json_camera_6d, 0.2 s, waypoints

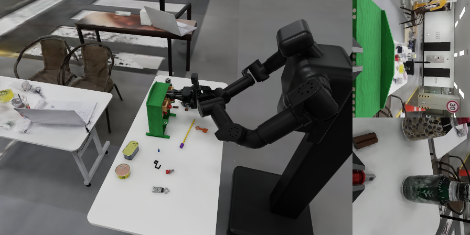R 55 -100 1592, -72 -1 69, 57 -57 59, 20. L -37 -129 1282, -98 -6 21, 19 -68 71, 18. Camera 1042, 0 -73 -69
{"right": {"position": [0.055, -0.100, 1.592], "rotation": [-0.388, -0.824, -0.413, 0.575, -0.567, 0.590], "gripper": 0.020}, "left": {"position": [-0.037, -0.129, 1.282], "rotation": [-0.104, -0.730, -0.676, 0.192, -0.681, 0.706], "gripper": 0.018}}

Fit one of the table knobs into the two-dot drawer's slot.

{"right": {"position": [0.054, -0.115, 1.576], "rotation": [-0.389, -0.822, -0.416, 0.572, -0.570, 0.590], "gripper": 0.000}, "left": {"position": [-0.013, -0.133, 1.269], "rotation": [-0.104, -0.729, -0.676, 0.192, -0.682, 0.705], "gripper": 0.019}}
